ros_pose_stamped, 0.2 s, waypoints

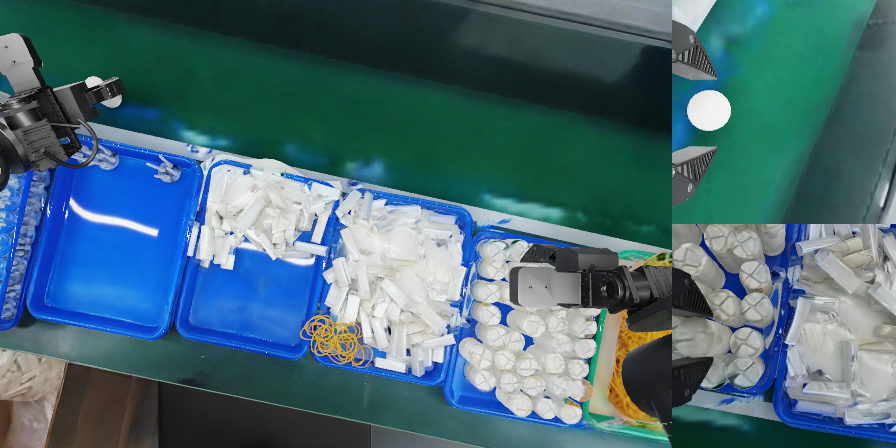R 365 -509 155, -4 7 -100, 100 -3 -4, 38. L 698 243 77, 46 12 -88, 26 -97 0, 65. Camera 424 -180 920, 3 -1 -100, -1 -100 1
right_pose: {position: {x: 0.3646, y: -0.5088, z: 0.1546}, orientation: {x: -0.718, y: -0.695, z: -0.009, w: 0.040}}
right_gripper: {position: 0.0380}
left_pose: {position: {x: 0.6976, y: 0.2429, z: 0.0766}, orientation: {x: -0.962, y: -0.125, z: -0.241, w: 0.033}}
left_gripper: {position: 0.0649}

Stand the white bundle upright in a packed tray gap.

right_pose: {position: {x: 0.3644, y: -0.5081, z: 0.1489}, orientation: {x: -0.718, y: -0.695, z: -0.010, w: 0.041}}
right_gripper: {position: 0.0263}
left_pose: {position: {x: 0.6996, y: 0.2429, z: 0.0741}, orientation: {x: -0.962, y: -0.126, z: -0.242, w: 0.031}}
left_gripper: {position: 0.0660}
